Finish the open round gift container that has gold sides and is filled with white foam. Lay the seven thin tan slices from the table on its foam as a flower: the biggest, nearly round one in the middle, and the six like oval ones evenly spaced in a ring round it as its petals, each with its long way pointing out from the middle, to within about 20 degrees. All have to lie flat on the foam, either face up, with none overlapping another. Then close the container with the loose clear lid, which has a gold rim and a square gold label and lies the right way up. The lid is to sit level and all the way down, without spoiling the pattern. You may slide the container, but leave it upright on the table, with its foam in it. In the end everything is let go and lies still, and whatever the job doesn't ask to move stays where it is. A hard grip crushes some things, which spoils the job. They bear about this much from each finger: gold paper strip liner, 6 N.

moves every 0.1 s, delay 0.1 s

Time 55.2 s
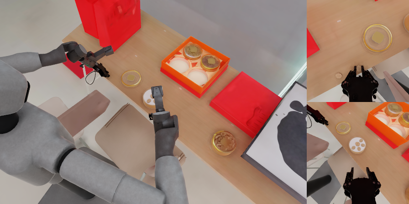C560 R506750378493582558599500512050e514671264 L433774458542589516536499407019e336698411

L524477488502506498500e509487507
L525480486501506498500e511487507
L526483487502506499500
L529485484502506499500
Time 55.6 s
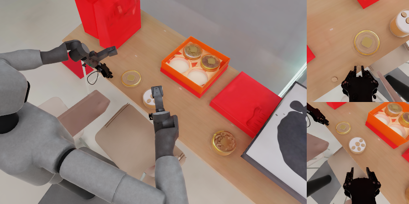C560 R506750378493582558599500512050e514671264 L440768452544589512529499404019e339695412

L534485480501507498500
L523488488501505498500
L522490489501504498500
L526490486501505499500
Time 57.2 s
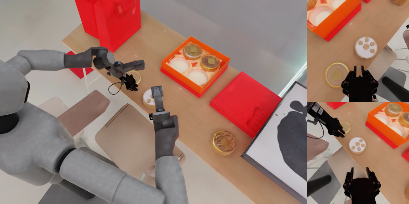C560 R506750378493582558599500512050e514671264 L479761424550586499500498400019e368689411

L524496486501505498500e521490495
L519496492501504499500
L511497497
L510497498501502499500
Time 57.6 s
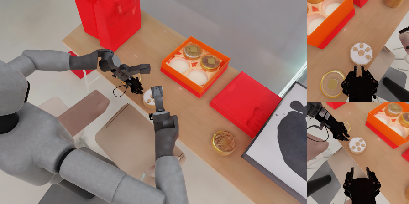C560 R506750378493582558599500512050e514671264 L486761419551586495494498400019e374687409

L510498498501503499500
L511498497501503499500
L509498498502502499500
L509498498501502499500
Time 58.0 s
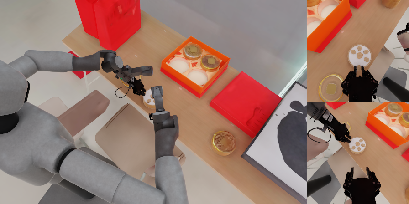C560 R506750378493582558599500512050e514671264 L489761417551586494490499401019e377686407

L508498498
L507499500501502498500
L506500500501503498500
L503500501
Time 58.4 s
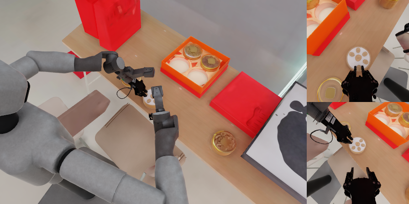C560 R506750378493582558599500512050e514671264 L492762415552585492487499401019e379686406

L502498502
L503497502
L503497502
L502497502
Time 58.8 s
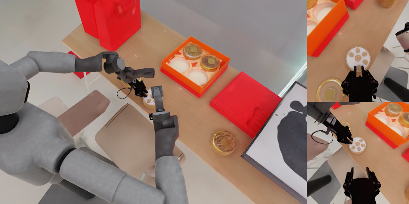C560 R506750378493582558599500512050e514671264 L492763415552585492486499401019e380686406

L501497502
L501498502
L501499501
hold
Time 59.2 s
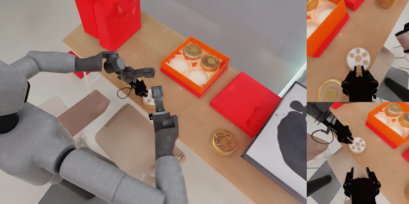C560 R506750378493582558599500512050e514671264 L492762415552585492486499401019e380686406

hold
L501503500
L502506499
L502506497
L500505497
L500502498
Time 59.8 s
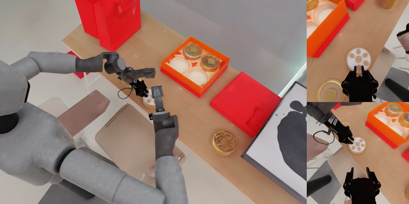C560 R506750378493582558599500512050e514671264 L493763415553585492486500401019e381687405

L499502499
L499502499500500500514
L499502499500500500509
L500502499500500500506
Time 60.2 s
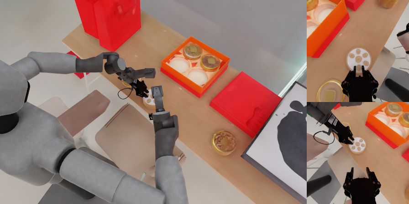C560 R506750378493582558599500512050e514671264 L493763415553585492486500401025e381687405

hold
hold
hold
L495495504
L489491508
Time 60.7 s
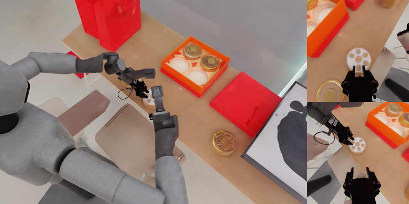C560 R506750378493582558599500512050e514671264 L493764415553585492486500401028e380687406

L479490517500498500500
L474491522
L478494520
L478495519
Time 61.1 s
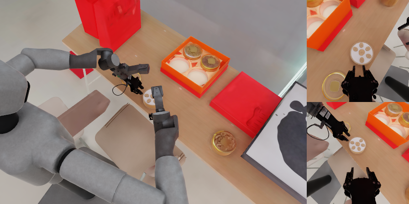C560 R506750378493582558599500512050e514671264 L485761421553585493488500401028e372685410

L475497520500499500500
L471498525
L471498525501499500505
L470498525501499500505e474502506
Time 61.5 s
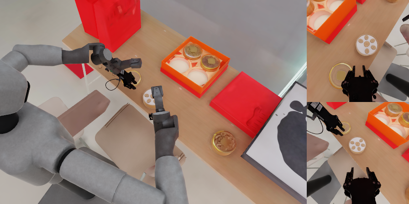C560 R506750378493582558599500512050e514671264 L475760429553585494489500401029e363684413

L470499524e474503505
L471501522499498500500
L471501523
L471501523500498500500
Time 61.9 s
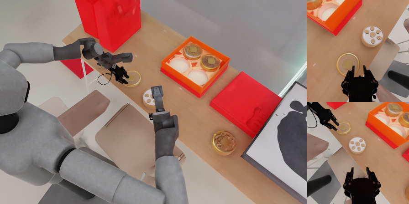C560 R506750378493582558599500512050e514671264 L463761438553585495490500401033e354684415

L470501525500498500505
L470501524500499500505
L470502525
L470502526500498500500
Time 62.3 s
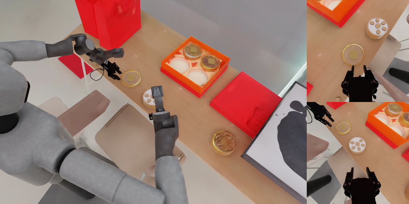C560 R506750378493582558599500512050e514671264 L452762447553585495491500400037e346682416

L470502526
L470502526500498500500
L470503526e485503498
L470504526501498500500e486504498
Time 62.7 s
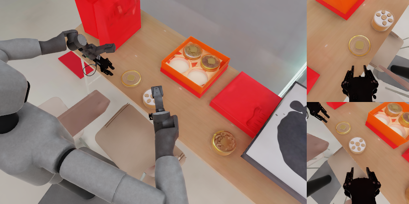C560 R506750378493582558599500512050e514671264 L440763456553585496492500400037e340682416

L471504524
L470505523500498500506
L472506523500498501506
L475506520
